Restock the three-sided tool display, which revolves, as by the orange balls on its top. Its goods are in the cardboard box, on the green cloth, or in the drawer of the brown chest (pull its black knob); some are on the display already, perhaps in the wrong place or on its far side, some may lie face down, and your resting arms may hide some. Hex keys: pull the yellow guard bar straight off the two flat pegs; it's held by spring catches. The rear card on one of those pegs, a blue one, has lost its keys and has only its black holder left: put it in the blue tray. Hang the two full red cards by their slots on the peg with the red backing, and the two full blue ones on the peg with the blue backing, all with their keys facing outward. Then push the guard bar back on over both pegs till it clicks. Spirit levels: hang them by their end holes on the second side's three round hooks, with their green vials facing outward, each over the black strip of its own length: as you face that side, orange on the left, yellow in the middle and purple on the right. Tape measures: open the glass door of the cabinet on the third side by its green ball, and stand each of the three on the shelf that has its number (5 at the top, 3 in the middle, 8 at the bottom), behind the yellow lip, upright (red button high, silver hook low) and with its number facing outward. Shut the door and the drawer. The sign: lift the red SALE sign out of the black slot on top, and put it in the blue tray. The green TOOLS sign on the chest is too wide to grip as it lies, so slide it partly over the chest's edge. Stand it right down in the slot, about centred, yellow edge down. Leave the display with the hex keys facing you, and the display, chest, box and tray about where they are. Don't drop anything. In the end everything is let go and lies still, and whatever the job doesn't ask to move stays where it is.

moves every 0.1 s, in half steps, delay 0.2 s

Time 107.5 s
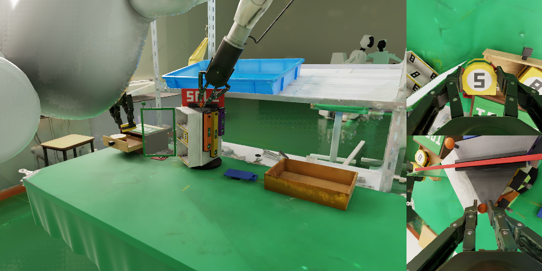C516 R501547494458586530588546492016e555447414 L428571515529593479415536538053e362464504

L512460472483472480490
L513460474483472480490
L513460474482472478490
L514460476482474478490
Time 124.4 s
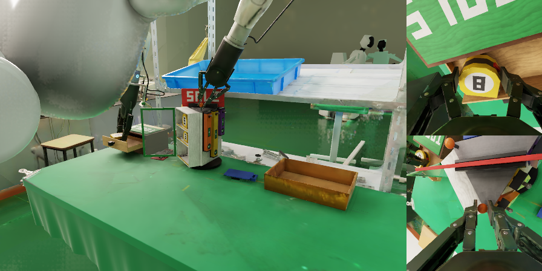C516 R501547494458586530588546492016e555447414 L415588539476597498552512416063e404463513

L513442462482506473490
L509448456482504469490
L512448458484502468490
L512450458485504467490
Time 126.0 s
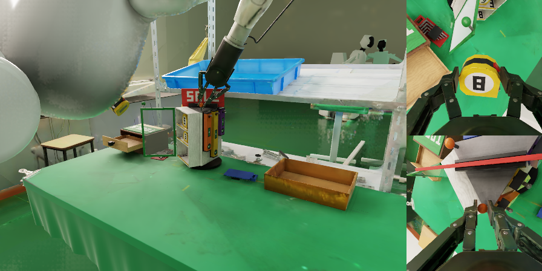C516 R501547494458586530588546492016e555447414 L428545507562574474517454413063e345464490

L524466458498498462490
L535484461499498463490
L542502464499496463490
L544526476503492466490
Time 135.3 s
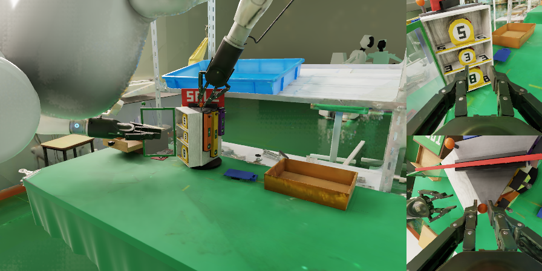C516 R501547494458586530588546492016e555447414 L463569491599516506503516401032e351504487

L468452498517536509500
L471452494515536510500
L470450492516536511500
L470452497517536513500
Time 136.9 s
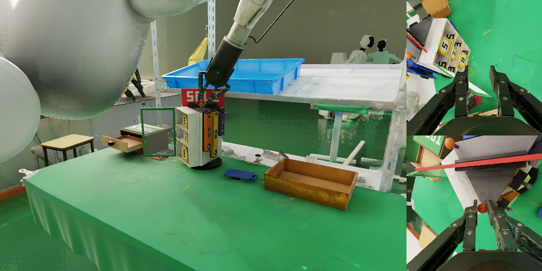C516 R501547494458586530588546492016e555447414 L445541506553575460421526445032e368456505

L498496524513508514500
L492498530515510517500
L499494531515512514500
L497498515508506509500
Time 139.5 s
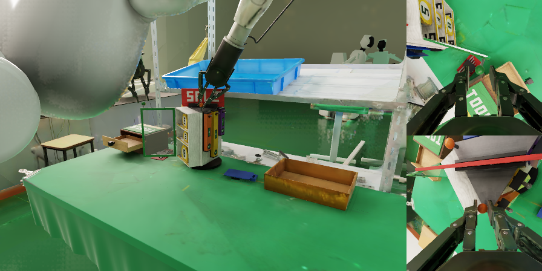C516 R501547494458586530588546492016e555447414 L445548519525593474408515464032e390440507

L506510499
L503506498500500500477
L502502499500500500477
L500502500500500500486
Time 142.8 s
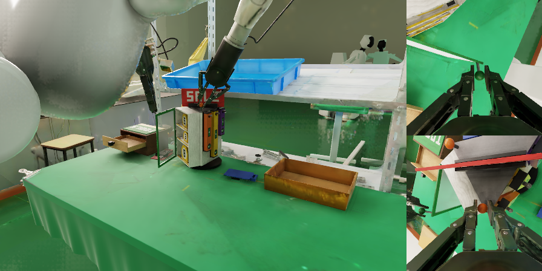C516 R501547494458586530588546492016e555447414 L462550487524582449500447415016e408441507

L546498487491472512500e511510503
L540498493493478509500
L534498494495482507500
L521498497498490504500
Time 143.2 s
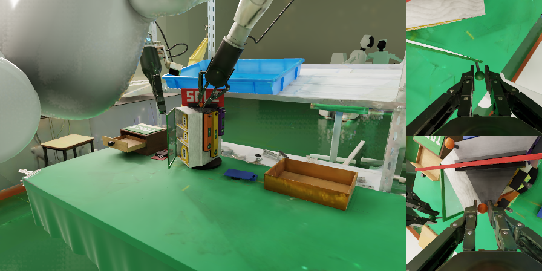C516 R501547494458586530588546492016e555447414 L470550484527581448523442422016e411442507

L518498499497492502500
L519498501498490504500
L519498501498490504500
L519498501498490504500e498506504
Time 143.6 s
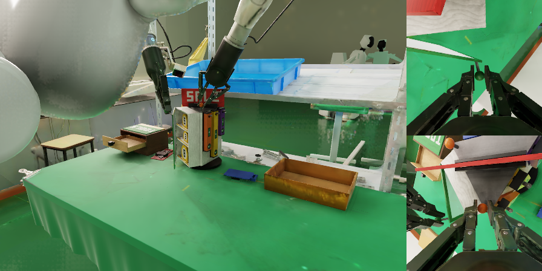C516 R501547494458586530588546492016e555447414 L474550484528581448531441426016e413443507

L519498501498490504500e496508505
L517498502499492503500
L514498501498492501500
L510498501
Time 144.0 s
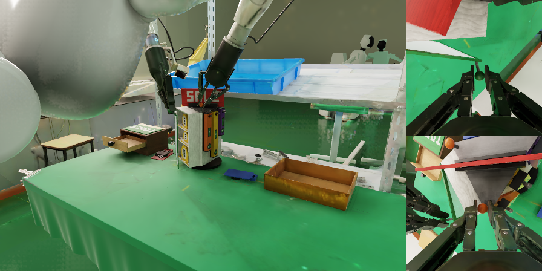C516 R501547494458586530588546492016e555447414 L478550484529581449539441429016e414444507

L504498500
hold
hold
hold
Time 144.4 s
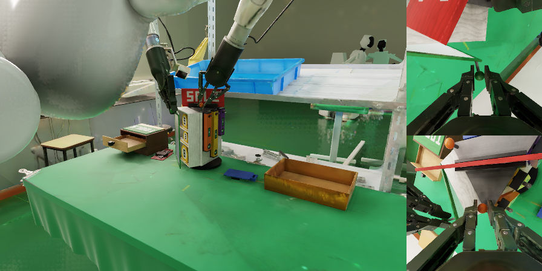C516 R501547494458586530588546492016e555447414 L479550484530580449540441430016e414444507

hold
L508498502499496503500
L515498503499492503500
L521498504498490504500
L521498504498488504500
L521498504499490503500
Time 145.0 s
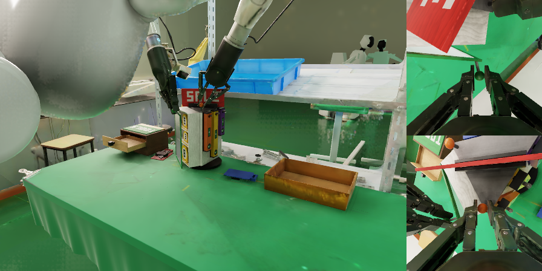C516 R501547494458586530588546492016e555447414 L481550484531581449545441433016e415443507

L513498502
L513498502500496500500e496510505
L515498503499494503500e494512506
L515498503499494503500
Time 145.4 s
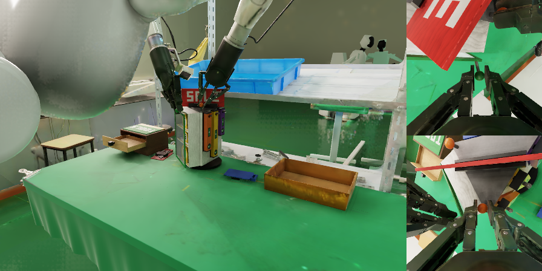C516 R501547494458586530588546492016e555447414 L484550484532581451550442436016e416444507

L510498501
L507498500
L508498502
L507498500499498498516
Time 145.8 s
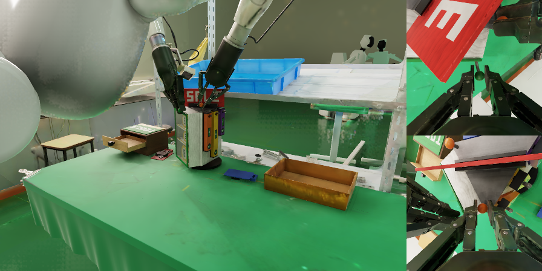C516 R501547494458586530588546492016e555447414 L485550485532581451553442438016e416445507

L504498500499498498516
L502498499500500500512
hold
hold
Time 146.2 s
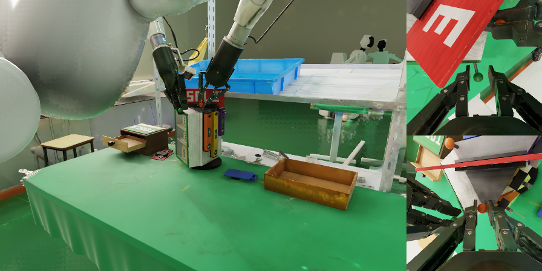C516 R501547494458586530588546492016e555447414 L486550485533581451553441438030e416445507

hold
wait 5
L494484510
L486468520
L482458529502502499468
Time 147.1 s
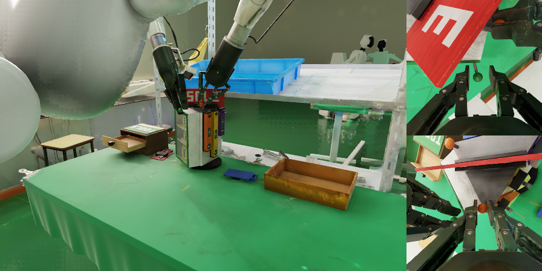C516 R501547494458586530588546492016e555447414 L486549485532581451553442438031e416445507

L479454531501502497468
L481474527509514492481
L481496523516526488500
L483504519518530487500e486502504
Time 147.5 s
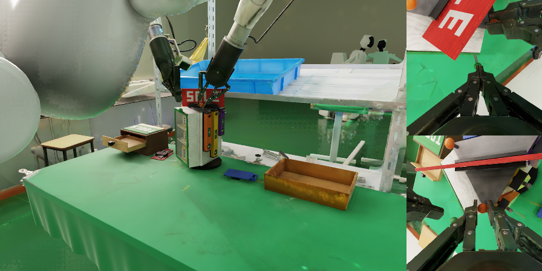C516 R501547494458586530588546492016e555447414 L482541491532582452547443433000e415444507

L483506522518528487500
L483508522517528490500
L484508523517528490500
L487506521518530487500
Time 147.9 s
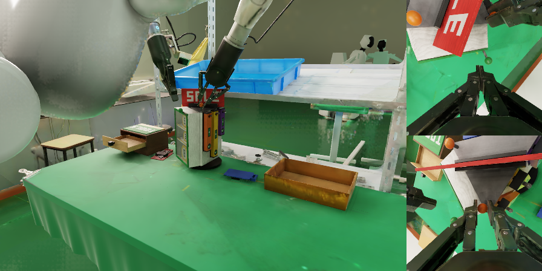C516 R501547494458586530588546492016e555447414 L478542496530585457526449418000e413443507

L485508522519530489500
L486508524517530490500
L487508521516532491500
L487510521516532491500
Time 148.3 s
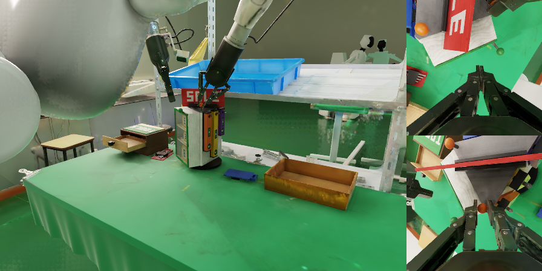C516 R501547494458586530588546492016e555447414 L475544500527588462500460408000e412442507

L488512519516532491500
L489514520516530491500
L488514523516530491500
L490514522517532493500
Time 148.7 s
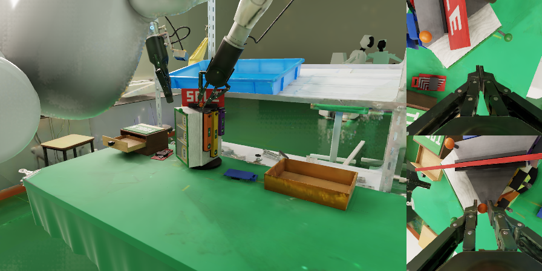C516 R501547494458586530588546492016e555447414 L473546504525590465478470407000e412442507

L490514522515532494500
L492514521515532494500
L491518519515532494500
L495518519514534492500
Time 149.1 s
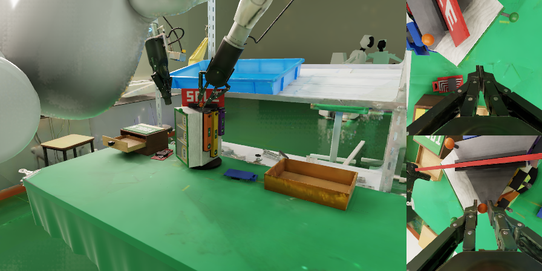C516 R501547494458586530588546492016e555447414 L471548509522593470454483413000e411442507

L494518522512534493500
L493520520513532495500
L494520517514532496500
L497518518513534495500
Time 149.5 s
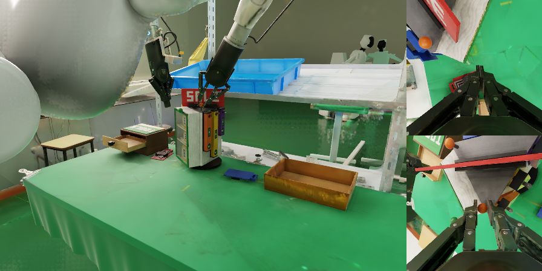C516 R501547494458586530588546492016e555447414 L469552513520595475432495427000e411444508

L497520518511534496500
L497522518511534496500
L498522517511534496500
L500522516511534496500
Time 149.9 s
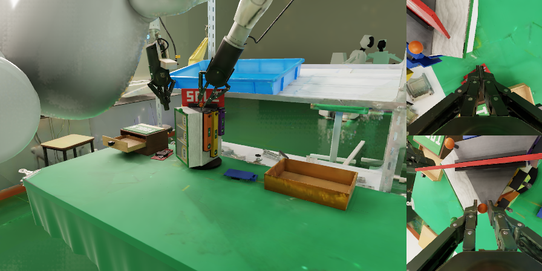C516 R501547494458586530588546492016e555447414 L468556517517596479414505449000e412445508

L500524516512536497500
L500524516511536498500
L499524514510534497500
L499524514511534498500
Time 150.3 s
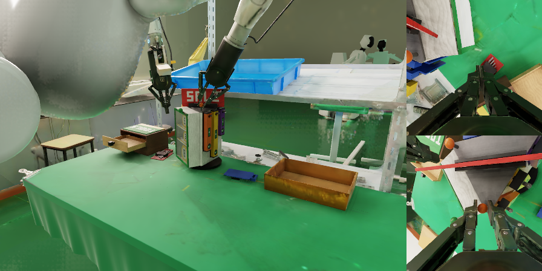C516 R501547494458586530588546492016e555447414 L468560521515598484404510475000e414447509

L498522517511536498500
L500522516511536498500e503520505
L500524516511534498500
L499524514509536499500
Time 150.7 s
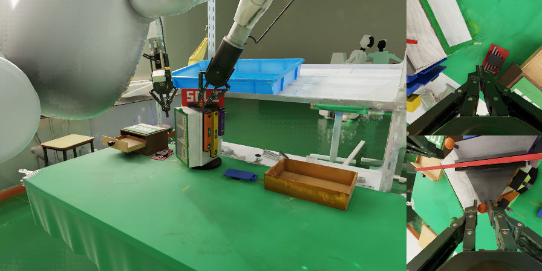C516 R501547494458586530588546492016e555447414 L468564524512599488401513503000e416450509

L498522517509534499500
L500522516509534499500
L500524516509536499500
L502524515509536499500
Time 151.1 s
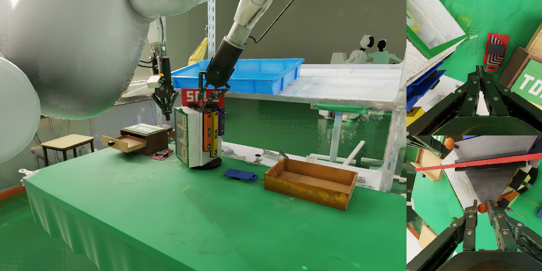C516 R501547494458586530588546492016e555447414 L468568528510599492404512527000e417453510

L500524516509536499500
L499524514507536500500
L500524516508536502500
L502522515508534502500
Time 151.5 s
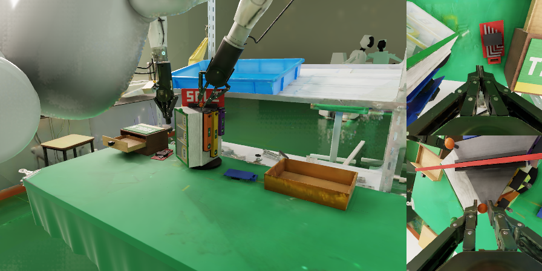C516 R501547494458586530588546492016e555447414 L467573531509600496418509556000e418455510

L502522515508536502500
L500522516508536502500e500524504
L500524516508536502500e499526505
L496524514508536502500
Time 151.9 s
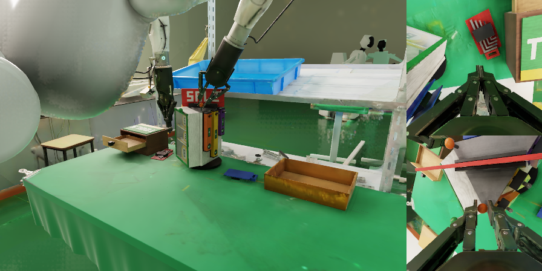C516 R501547494458586530588546492016e555447414 L468577535507600500433505574000e420458510

L497524515508534502500
L498522517506534503500
L498524517507536505500
L502524515507536505500
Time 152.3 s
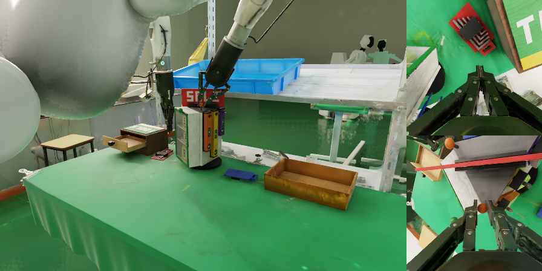C516 R501547494458586530588546492016e555447414 L467582539505600505459498591000e421462511

L501524513506536503500
R509502499505492497500 L498524517507536505500e499524503
R518502499511484496500 L496524516507536505500
R529502502518480494500 L496524514507536505500
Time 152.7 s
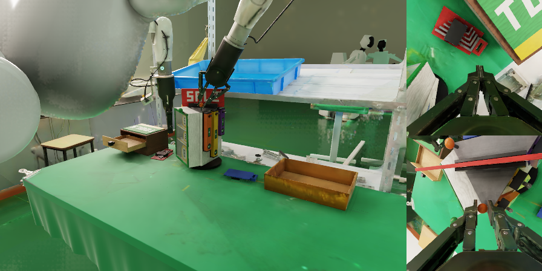C516 R501547494457585530589546495016e555448413 L468586542504599509486491599000e422465510

R537502504521478492500 L500524516507534505500
R542502508522478490500 L498524517506534506500
R540502513523478489500 L497524515507536508500
R539500519524480490500 L497522515509536507500
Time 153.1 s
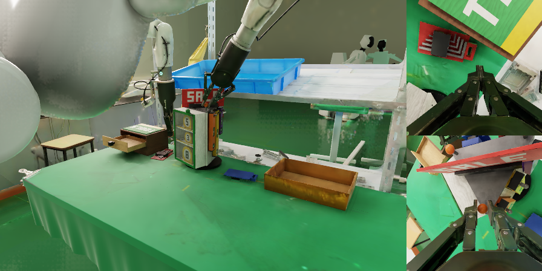C516 R507547495456583535590540518016e558452408 L467591545503599513514486598000e422469511

R538500522526480489500 L501524513507536508500
R538500529528482488500 L499516510502520503500e498522501
R535498533528484488500 L499506503e494516501
R531498537528484488500 L496502500
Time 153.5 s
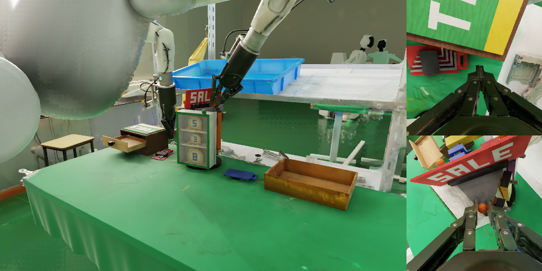C516 R513547499457579543588526540016e561458403 L468594548502598517536483592000e423472510

R527498542528484488500 L496502498
R522496545526488489500 L496504498
R517496541524492493500 L497504499
R513496534519492493500
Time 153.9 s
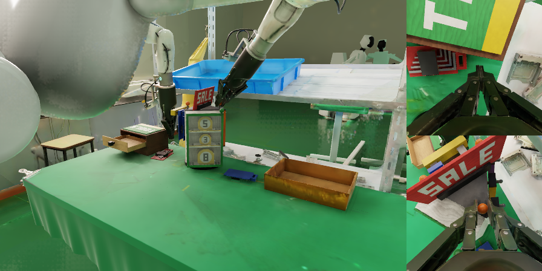C516 R518547505457574551584511554016e562463400 L468594548502598517536483592000e423473510

R509496520510498497500
R507494519508500498500
R504494523512498497500
R504494523512496497500
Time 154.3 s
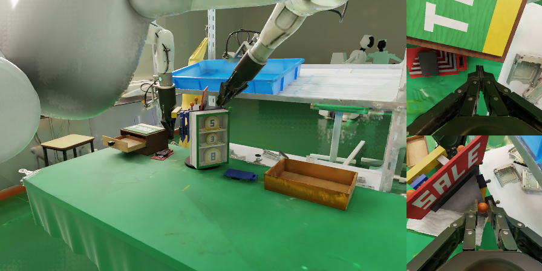C516 R519547510457570557581501559016e563467398 L467594549502599517536483592000e423473510

R505494520510498497500
R503494521510498497500 Le496512500
R504494523510496497500 Le496512500
R504494519507498500500 L496500500
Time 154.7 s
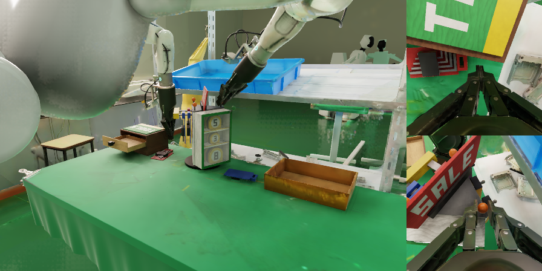C516 R519547514457567560578495562016e563470398 L468594548503599517536483592000e423473511

R505494513
R505494509
R506494506
R506494506
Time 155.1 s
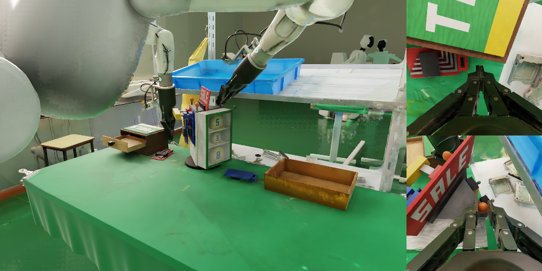C516 R519547515456566561577494563016e563471398 L467595548502599517536483592000e422474511

R506494506
R506494506
R506494506
R506494506
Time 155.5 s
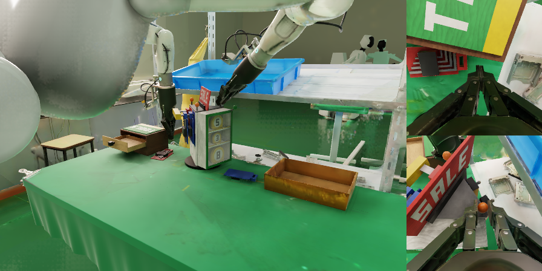C516 R519547515456566561578494563016e563471398 L467594548502599517536483592000e422476511

R505494504 L500516500
R505494504 L499534498
R505494504 L499550498
R505494504 L499556498
R505494504 L498540492
R505494504 L496522486
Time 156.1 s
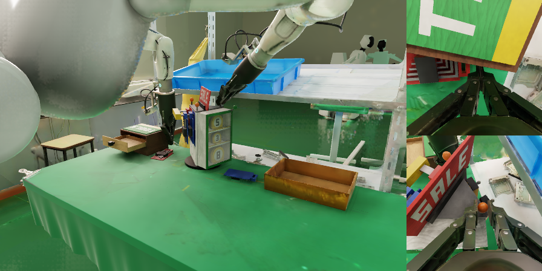C516 R519547515456566561578494563016e563471398 L466604548502599517535484592000e422479510

R505494504 L492508475
R505494504 L483504463
R505494504 L491498477
R505494504 L493496483e483506503
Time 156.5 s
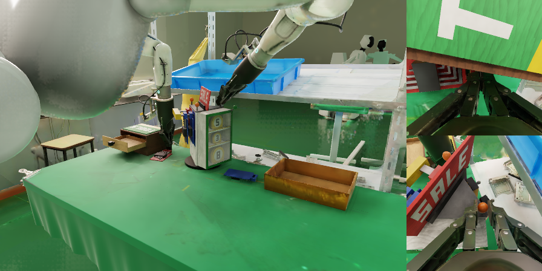C516 R519547515456566561578494563016e563471398 L465607543502599517535484592000e420482511

R505494504 L492498479e481508504
R505494504 L489502474
R505494504 L492500486
R506494506 L494500490
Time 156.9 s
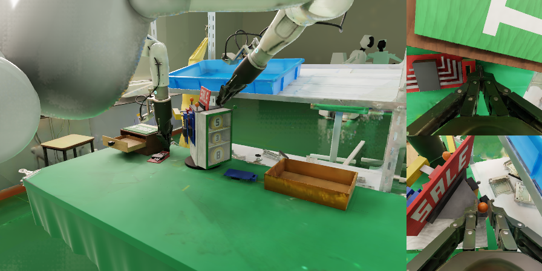C516 R519547515456566561578494563016e563471398 L463607537502599517535483592000e416482512

R505494504 L494498490
R505494504 L493498488
R505494504 L492498491
R505494504 L494498490
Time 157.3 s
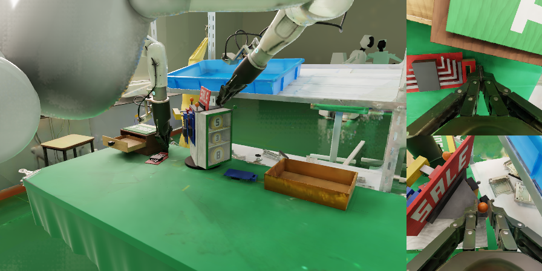C516 R519547515456566561578494563016e563471398 L462607534502599517536484592000e415481512

R506494506 L496498489
R505494504 L497500495e495510499
R505494504 Le496512500
R505494504
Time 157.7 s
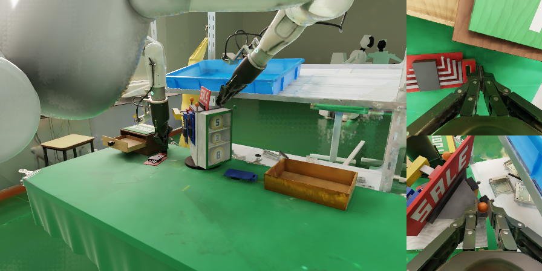C516 R519547515456566561578494563016e563471398 L461606532502599517536483592000e414481512

R505494504
R505494504
R506494506
R505494504
R505494504
R505494504
R505494504 L500482504
R505494504 L502464508
R505494504 L506456503494492494534
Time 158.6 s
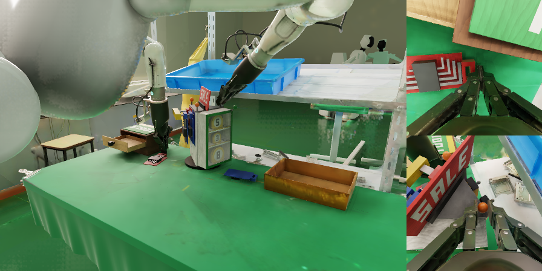C516 R519547515456566561578494563016e563471398 L461606533502599517536484592000e412481512

R505494504 L507460491488484488534
R505494504 L503468489485476486525
R506494506 L504472484481474483507
R505494504 L504474484478474483500
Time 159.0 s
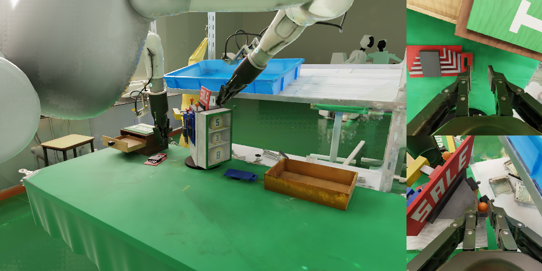C516 R519547515456566561578494563016e563471398 L462598532507599510526488596032e407478513

R505494504 L504474484480474482500
R505494504 L506474483480474482500
R505494504 L506474483480476482500
R505494504 L506476483477474481500
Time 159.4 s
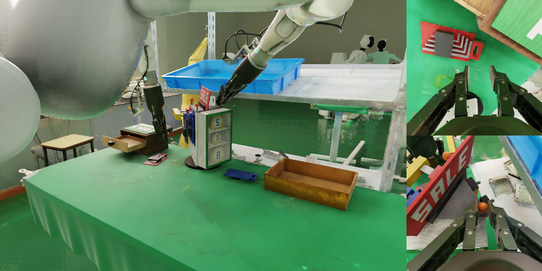C516 R519547515456566561578494563016e563471398 L463592528519598498507501600032e397478514

R505494504 L504476484477474481500
R506494506 L504476484479476480500
R505494504 L504476484479476480500
R505494504 L505476485477476481500
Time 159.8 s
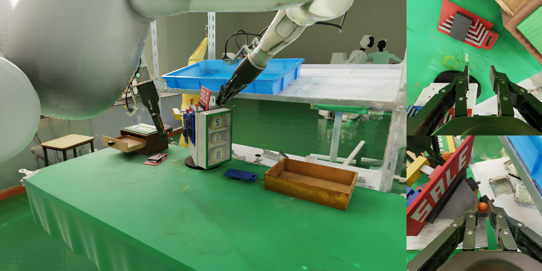C516 R519547515456566561578494563016e563471398 L464587524534593487491517598032e386480513

R505494504 L507476484477476481500
R505494504 L506476483477476481500
R505494504 L503476485477476481500
R506494506 L504476486477476481500
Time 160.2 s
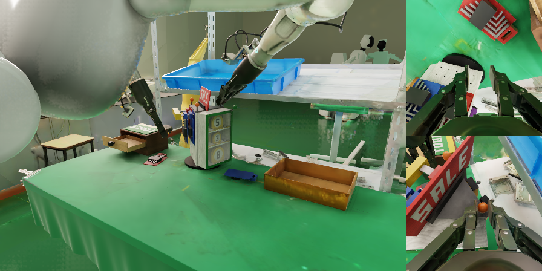C516 R519547515456566561578494563016e563471398 L465582521549585480478535591032e376483510

R506494506 L505476485477476481500
R505494504 L505476485477478481500
R505494504 L505476488479478480500
R505494504 L503476485477478481500e462532471
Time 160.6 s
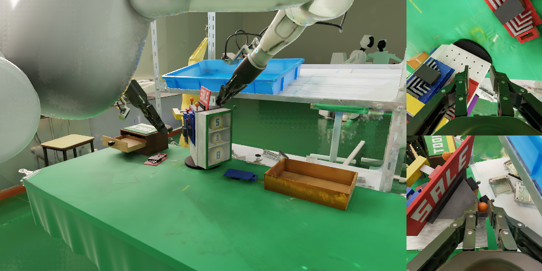C516 R519547515456566561578494563016e563471398 L466577518564573476470552580032e368488505

R505494504 L504478486477478481500
R505494504 L504478484476478479500
R506494506 L504478486474478480500
R505496504 L503476489474480480500
